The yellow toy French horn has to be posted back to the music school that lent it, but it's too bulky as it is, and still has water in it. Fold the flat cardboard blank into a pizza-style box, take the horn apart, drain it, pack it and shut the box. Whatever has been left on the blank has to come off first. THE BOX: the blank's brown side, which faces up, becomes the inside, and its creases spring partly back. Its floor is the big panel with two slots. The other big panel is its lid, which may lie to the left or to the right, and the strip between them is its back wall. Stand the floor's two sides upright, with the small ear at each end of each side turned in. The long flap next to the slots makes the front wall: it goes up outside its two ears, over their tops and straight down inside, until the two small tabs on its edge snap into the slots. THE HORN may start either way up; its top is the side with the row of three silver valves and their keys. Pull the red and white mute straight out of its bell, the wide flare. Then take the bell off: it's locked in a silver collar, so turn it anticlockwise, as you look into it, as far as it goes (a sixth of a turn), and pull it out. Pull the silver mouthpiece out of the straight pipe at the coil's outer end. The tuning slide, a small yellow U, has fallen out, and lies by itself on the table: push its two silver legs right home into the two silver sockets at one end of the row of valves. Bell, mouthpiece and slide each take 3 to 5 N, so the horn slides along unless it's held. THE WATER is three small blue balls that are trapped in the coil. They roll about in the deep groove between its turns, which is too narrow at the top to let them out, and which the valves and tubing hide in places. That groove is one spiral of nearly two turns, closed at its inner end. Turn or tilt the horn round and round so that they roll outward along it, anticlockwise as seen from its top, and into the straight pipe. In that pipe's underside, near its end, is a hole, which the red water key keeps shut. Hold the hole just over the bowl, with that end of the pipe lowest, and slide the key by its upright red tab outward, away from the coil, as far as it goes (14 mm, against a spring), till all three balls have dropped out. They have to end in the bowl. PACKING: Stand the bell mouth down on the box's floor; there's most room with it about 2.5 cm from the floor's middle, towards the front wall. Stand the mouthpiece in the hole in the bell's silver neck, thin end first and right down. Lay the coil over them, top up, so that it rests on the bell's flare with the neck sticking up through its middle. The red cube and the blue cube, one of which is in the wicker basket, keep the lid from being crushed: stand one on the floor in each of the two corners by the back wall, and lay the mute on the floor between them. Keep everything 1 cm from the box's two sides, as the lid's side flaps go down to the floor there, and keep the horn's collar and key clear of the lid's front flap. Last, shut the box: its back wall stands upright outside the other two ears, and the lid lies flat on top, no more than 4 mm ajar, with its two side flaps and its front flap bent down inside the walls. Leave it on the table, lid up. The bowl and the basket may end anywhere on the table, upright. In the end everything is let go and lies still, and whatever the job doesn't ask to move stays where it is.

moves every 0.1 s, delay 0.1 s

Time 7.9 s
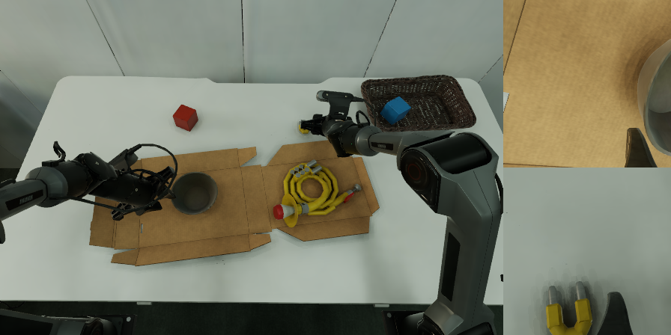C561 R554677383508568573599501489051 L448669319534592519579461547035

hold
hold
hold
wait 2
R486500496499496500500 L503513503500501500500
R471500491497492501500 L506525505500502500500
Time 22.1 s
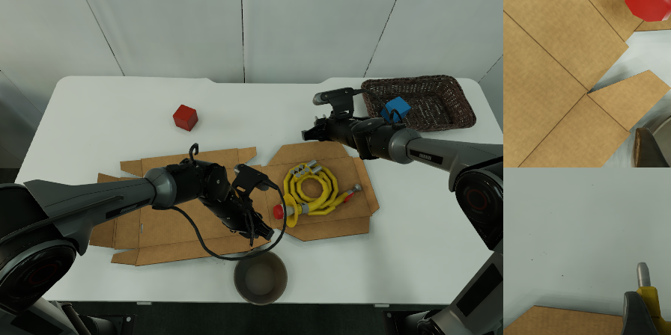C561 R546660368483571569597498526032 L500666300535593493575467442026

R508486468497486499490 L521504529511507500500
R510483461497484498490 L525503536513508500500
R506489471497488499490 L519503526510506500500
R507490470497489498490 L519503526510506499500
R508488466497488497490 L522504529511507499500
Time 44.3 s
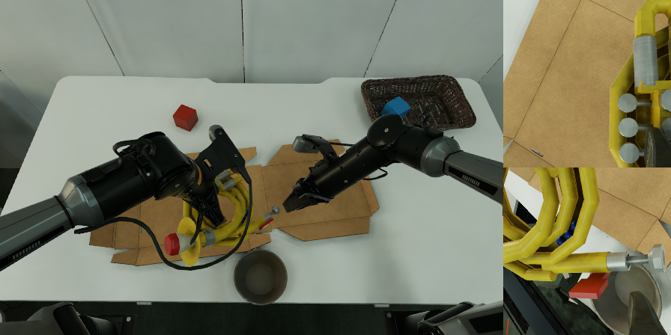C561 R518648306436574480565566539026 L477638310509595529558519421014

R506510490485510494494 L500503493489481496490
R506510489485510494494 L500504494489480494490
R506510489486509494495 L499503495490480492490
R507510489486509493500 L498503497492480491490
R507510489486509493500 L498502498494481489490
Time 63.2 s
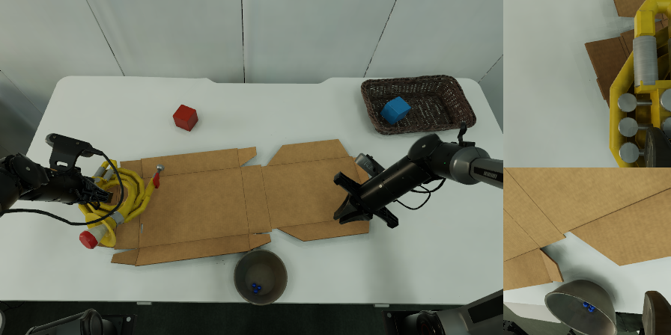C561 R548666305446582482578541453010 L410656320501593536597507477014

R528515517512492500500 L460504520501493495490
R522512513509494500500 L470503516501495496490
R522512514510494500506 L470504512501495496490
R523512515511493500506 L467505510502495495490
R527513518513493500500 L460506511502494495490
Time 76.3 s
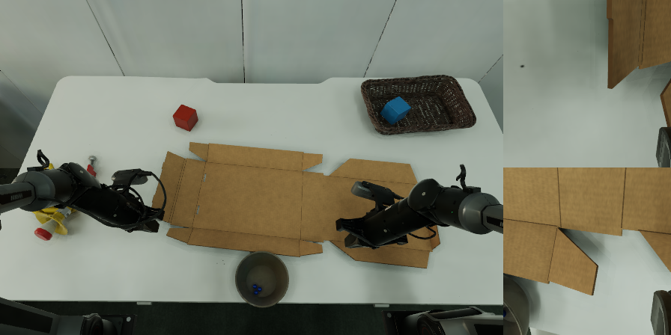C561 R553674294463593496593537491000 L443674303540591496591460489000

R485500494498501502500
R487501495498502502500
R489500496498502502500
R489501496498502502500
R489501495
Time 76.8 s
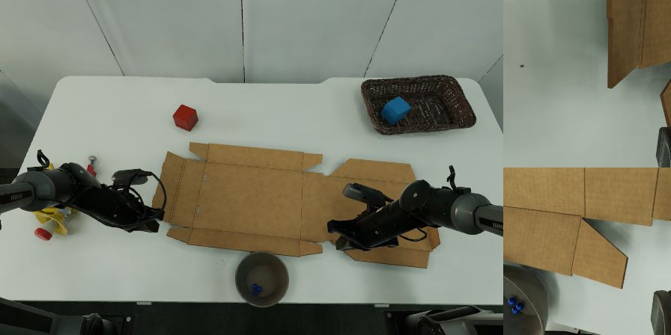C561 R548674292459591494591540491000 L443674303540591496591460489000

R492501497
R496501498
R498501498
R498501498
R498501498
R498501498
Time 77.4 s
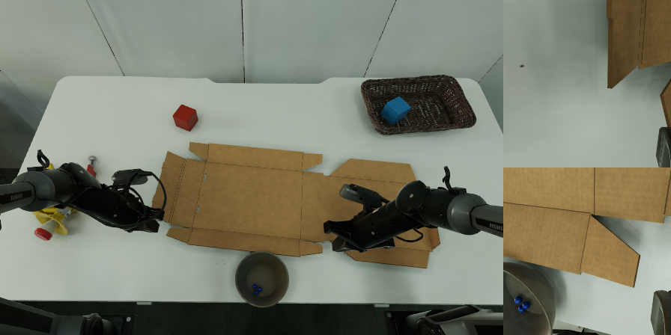C561 R546674291459591494591541490000 L443674303540591496591460489000

R499501498
R499501498
hold
hold
hold
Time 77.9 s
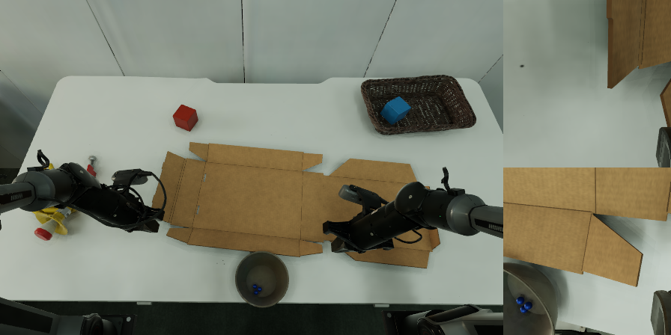C561 R545674291458591493591541489000 L443674303540591496591460489000

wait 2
R499513500499499500500 L501513500
R498525499 L502526500500501500500
R497531500 L502533500
R496530501 L502532501
R496523502502499501500 L502525501
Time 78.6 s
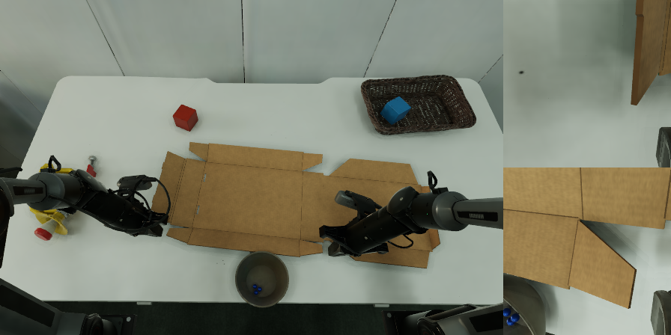C561 R545680290459591492591540488000 L444680302540591495591459490000

R496518501 L503519501
R493505503 L507506502
R489494505 L511495503
R487487506 L513488503
R485482510 L514484505
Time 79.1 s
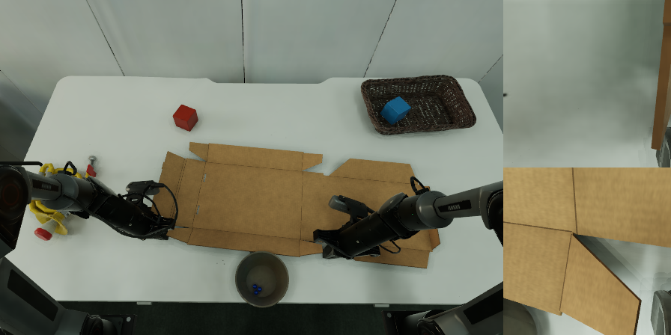C561 R542687291459591492591540487000 L447686302540591495591459490000

R484480510 L514482506
R484479509 L515481507
R481480508500497502500 L518481506
R479481508500497502500 L520482506
R477483509500498502500 L523484507501502499500
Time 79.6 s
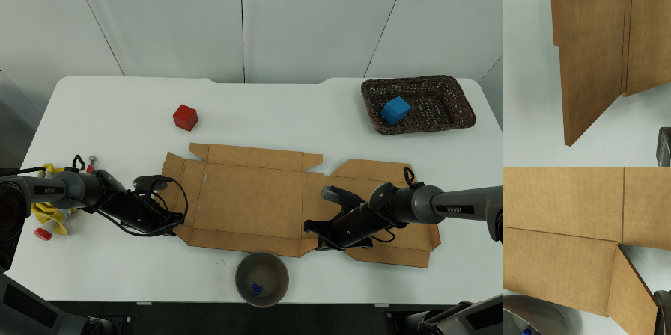C561 R537682294459591493591540487000 L452681303540592495591460490000

R475484510 L524486507
R490470510 L510471511
R505455510502498501500 L494455516503500499500
R510461520502498501500 L490460529504500499500
R509475532503499500500 L492474539504500500500
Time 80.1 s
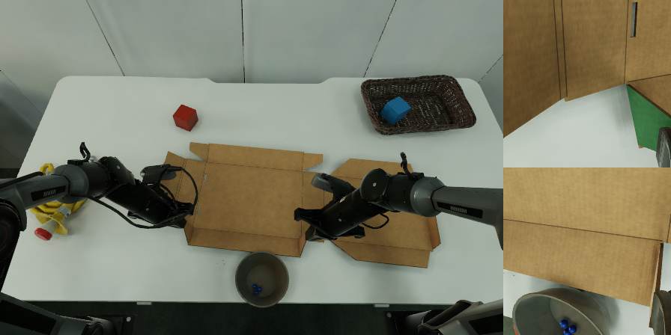C561 R531673297458590493590541488000 L459673305541591494590459490000

R506487541503499500500 L496486546505499500500
R505493530 L497494534504499500500
R507496530501499500500 L496497533503499500500
R508498533502499500500 L496498537503499500500
R510498541503499500500 L496498546504499500500
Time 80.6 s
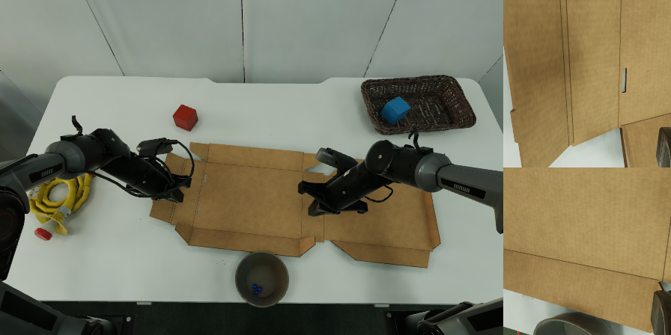C561 R533667311457590496590543487000 L457667320542591500590458489000

R508498532503498499500 L496498537504499501500
R511499531502498499500 L496499537504499501500
R513500533502498499500 L495500540504499500500
R516500539502498499500 L494500546504499500500
R513499531502498499500 L494500536503499500500
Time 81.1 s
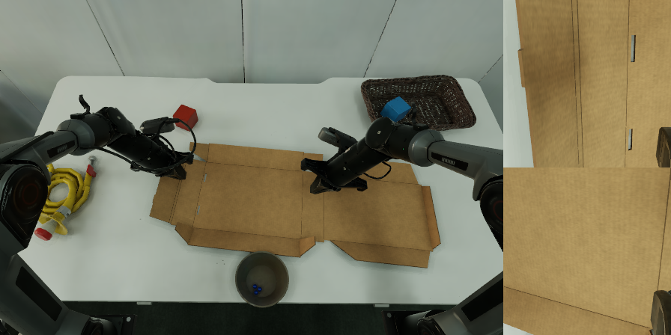C561 R536668324457590499590543487000 L457668334543590504590458489000

R516500530502498499500 L493500536504499501500
R519502531503498499500 L493502539504499501500
R522503537503499499500 L492502546505498501500
R518501528503499499500 L492501536504499501500
R520502527502498499500 L491502536504499500500
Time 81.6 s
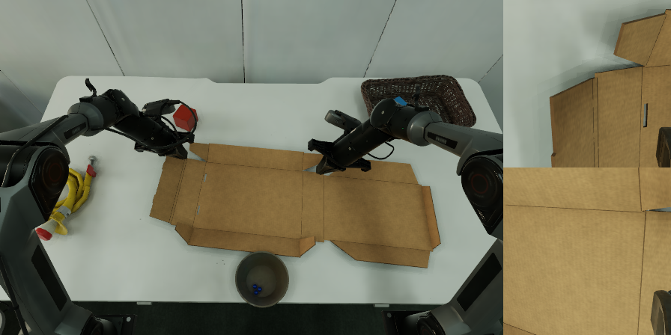C561 R541670339457590502590543488000 L456670350543590509590458488000

R522504529502498498500 L490504538504499500500
R527506534503498498500 L488506545505498501500
R521503524502499498500 L490503533504498501500
R516511517 L492512525504499501500
R513520513 L493521520503499501500
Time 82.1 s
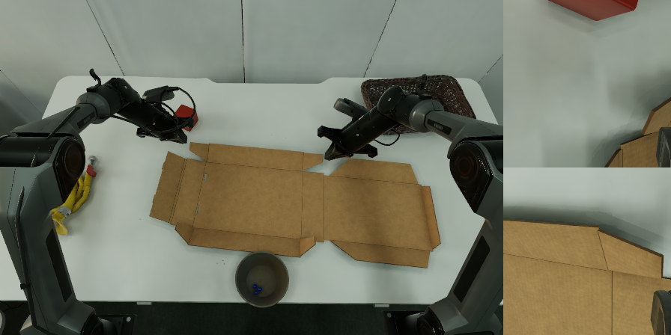C561 R549674351459591505590542488000 L454673365543589514590458489000

R508528509 L495529516
R505531507 L497531512503500501500
R502523507503499500500 L498523510504500500500
R500517507504500500500 L500516508504500500500
R495503504 L504502504503500500500
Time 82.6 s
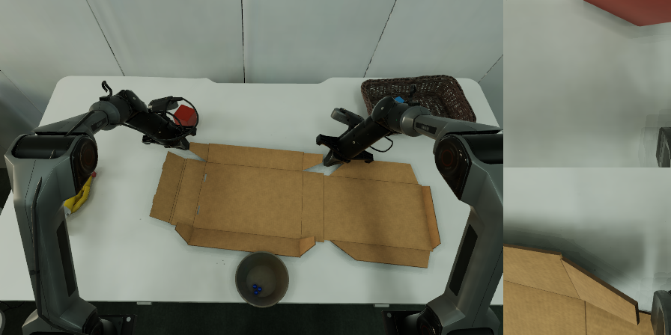C561 R551686352459591503591541489000 L454686367542590513590459489000

R491492502 L507492499
R487484501 L510486495
R485480500 L513480495
R486476500 L513476496503499500500
R486476500 L513476496503499500500
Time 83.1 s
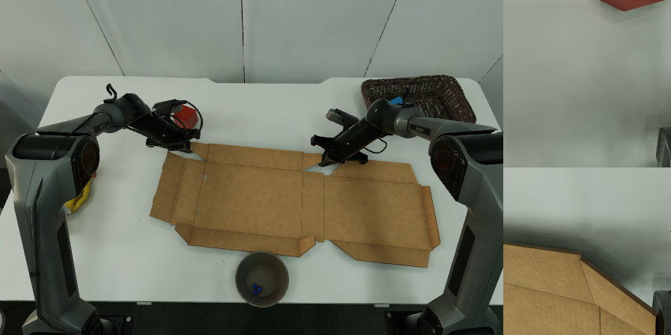C561 R547685352459591504590541488000 L457685364543590513590459489000

R483478499 L516478494503500500500
R481479498 L517481493503500500500
R478481497 L519483491503500500500
R476482497 L521484490
R490466499502497500514 L508469497
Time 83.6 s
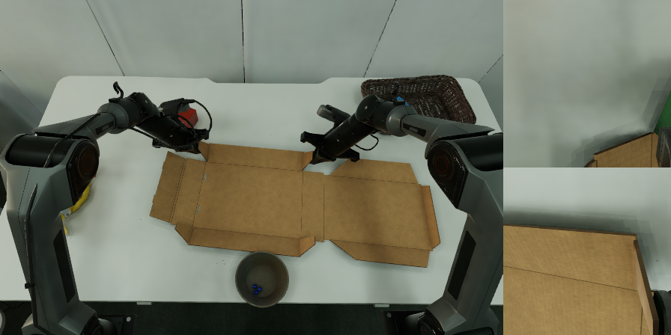C561 R539680351459591505590541487000 L463680360543589513590459489000

R505450501503496500506 L495454504502499501500
R506455503507489500506 L493461500501499504500
R500468505510484499500 L498475493500500507500
R494483505512479499512 L502490487500500510500
R491488506513476499509 L506498482500500511500
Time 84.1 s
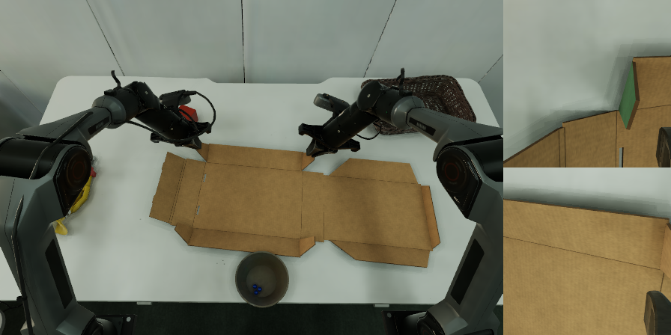C561 R537670351458591505591542496008 L465670358540591513591461491000

R487490505514475499513 L508501480500500511500
R486491505514475499509 L507500482502500510500
R485493505514475499513 L506498484503500510500
R484494507513476500509 L506497485504500510500
R484494508514476500513 L506497486505500510500
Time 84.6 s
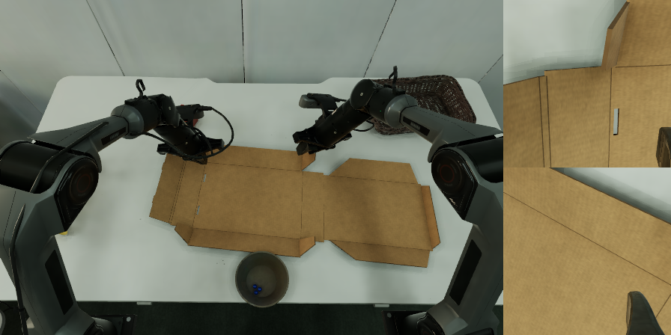C561 R532668352457590506586538534030 L469673347526596508596475491000

R484494508514476500509 L507497486506500510500
R484495508514476500513 L506498489507501508500
R483495509514477500509 L505499492507501507500
R483496509514477501509 L504501496507501505500
R484497509515477501505 L503502499506501504500
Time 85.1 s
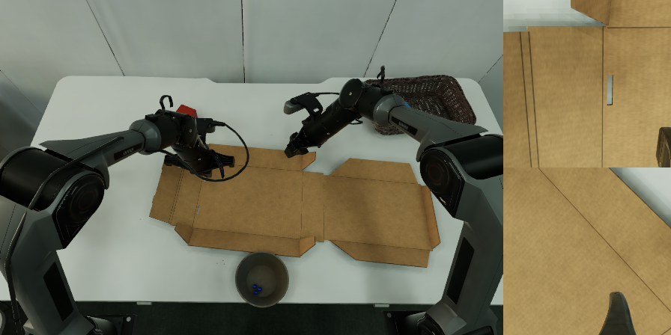C561 R526668353455589505571532562048 L472675339515598510599486489000

R484499509515477501507 L502505502506501502500
R484500510515477500505 L502507504505501501500
R483500510515477500507 L501510505504500500500
R483500509515477500505 L500514506503500500500
R483500509515476501507 L500517505
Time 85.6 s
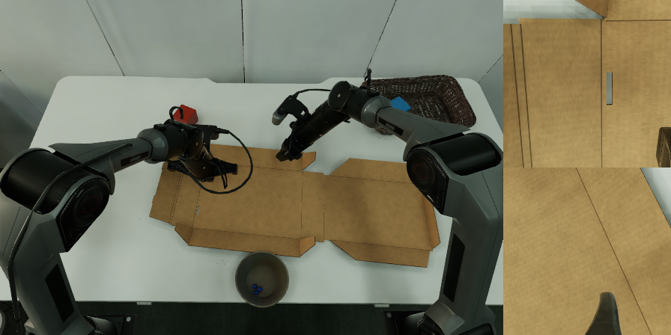C561 R519671355453588505545519587060 L473678338511598514599490489000

R483500509515476501505 L500518505
R485500509514478501506 L500517505
R486500508512481500500 L500515505
R489498507510486500500 L500511504
R493498506507492501500 L500509504
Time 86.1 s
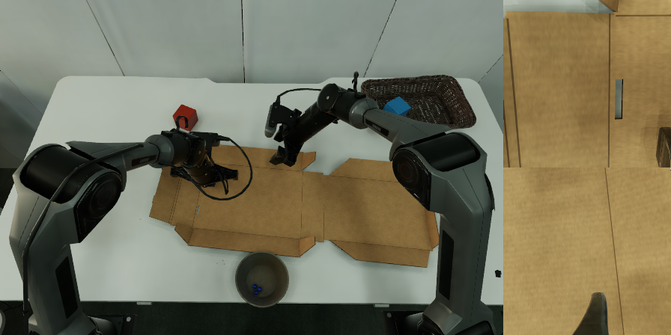C561 R513674356451587504517505598068 L473686338511598514599491489000

R496498506505496501500 L500508503
R498498506503498501500 L500508503
R499499505 L500508502
R499499505 L500508502
R499497505 L500507503
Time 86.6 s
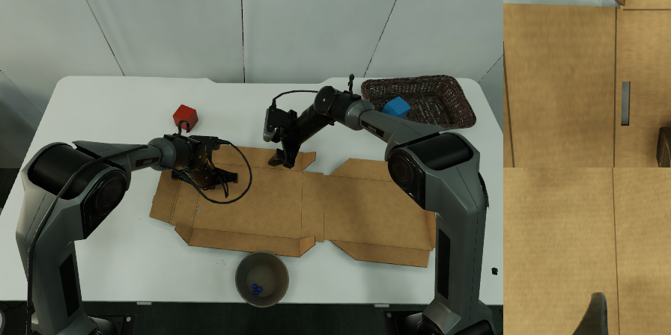C561 R512676356451587504512503599068 L472689337511598515599491489000

R499495506503499501500 L500507503
R499494506503499501500 L500507503
R499494505 L500507503
R499494505 L500507503
R499494506 L500507503
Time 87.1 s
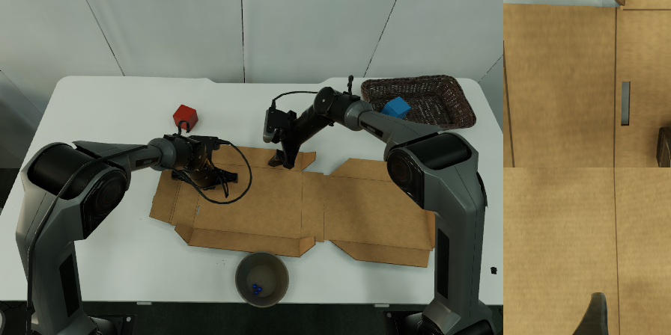C561 R512676356451587504511502599068 L472689337511598515599491489000

R499494505 L500506503
R500495504 L500506503
R500497502 L500507503
R501498501 L500507503
L500507503
L500507503
R500512501 L500507503
R501525503 L500507503
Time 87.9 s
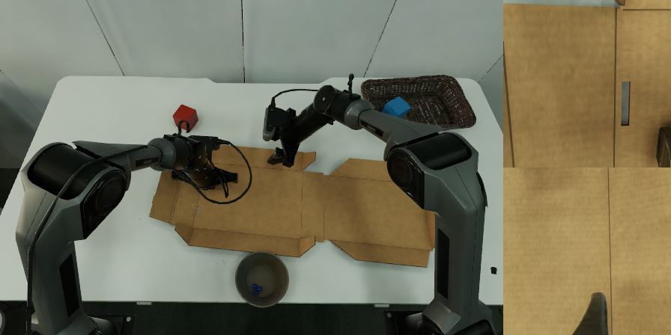C561 R512675357450586505511500599068 L472689337511598515599490489000

R501531501500501500500 L500507503
R502533499 L500507503
R502525496 L500507503
R502520495 L500507502
R501514491 L500507502
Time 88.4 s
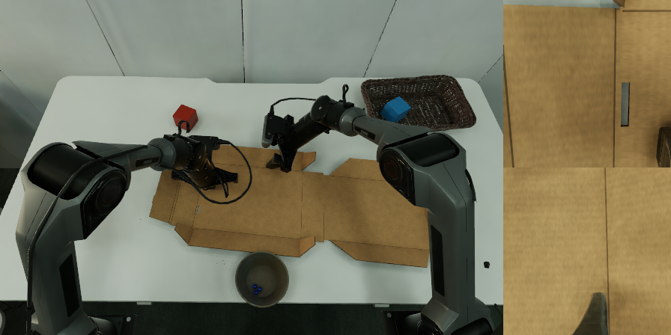C561 R511683358449586507511499599068 L472689337511598515599490489000

R501511488 L500507502
R500509485 L500507502
R500505485 L500507502
R498495487 L500506502
R497486488498499500500 L500507502
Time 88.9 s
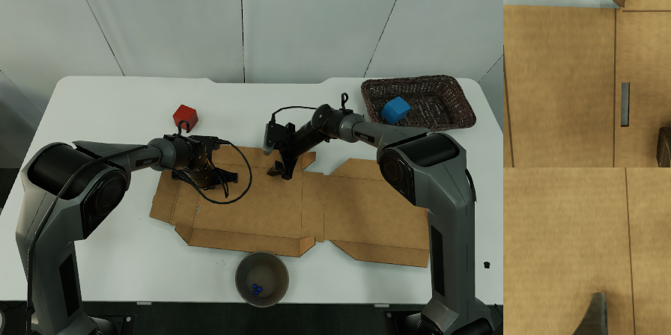C561 R512687355450586507513500599068 L473689337511598515599490489000

R496484485496499500500 L500507502
R496484481494499500500 L500507502
R497489475492498500500 L500507502
R496493470491497500500 L500507502
R496498469491497500500 L500507502
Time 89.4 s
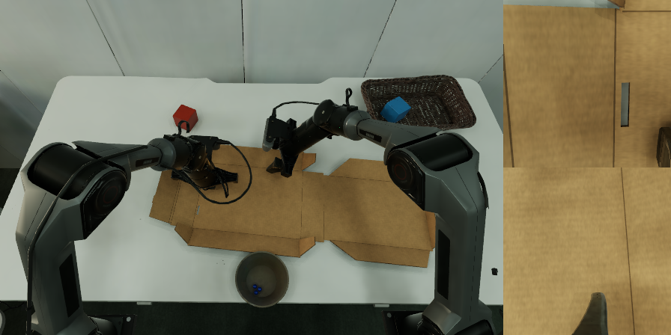C561 R511681353449586506514501599068 L473689337511598515599490489000

R497501473491497500500 L500506502
R499501486494499500480 L500507502
R499501495496499500480 L500507502
R500501501497499500473 L500507502
R501502504497499500482 L500507502
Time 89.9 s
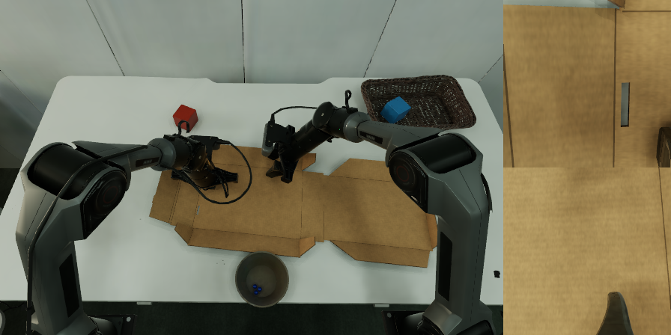C561 R511681348449586500512507599050 L473689337511598515599490489000

R503505504497499499474 L500507502
R504507504496499499482 L500507502
R505507504497499498475 L500507502
R505506504497499498483 L500507502
R505506501497499498495 L500507502
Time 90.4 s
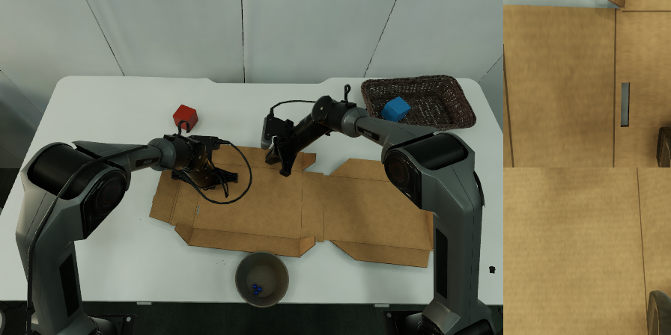C561 R510680352448585501512507599002 L473689337511598515599490489000

R504506497497499499500 L500507502
R505511490497499498500 L500507502
R505517485497498497500 L500507502
R505522482497498496500 L500506502
R505522482498497496500 L500507502
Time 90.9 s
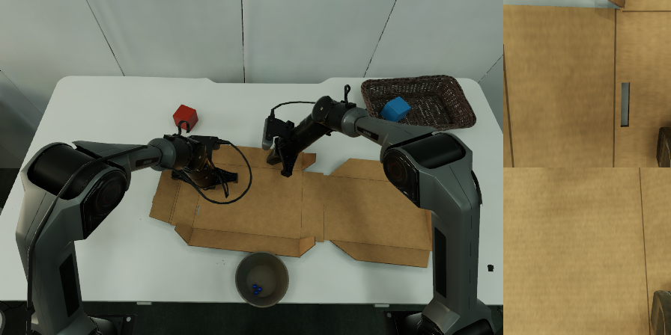C561 R511681352448586499512508599000 L473689337511598515599490489000

R504522482499497496500 L500507502
R503522481499497496500 L500507502
R502517485499498497500 L500492502
R501511490499498498500 L500477501
R500506493 L499464500
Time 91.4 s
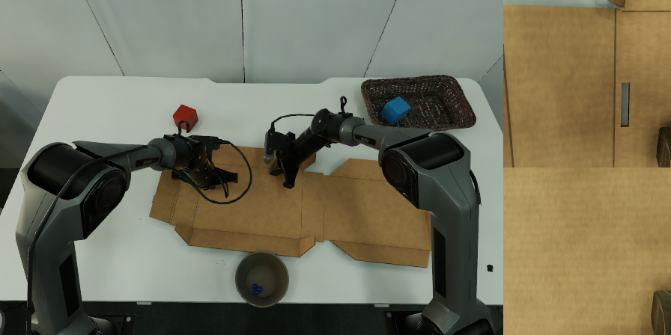C561 R513688347452588498510508599000 L473688337511598515599490489000

R500506493 L499464501501501500500
R500506493 L497460501501502500514
R500506493 L496456501501503501506
R500506493 L495455503502503501500
R500506494 L484464498503509503510
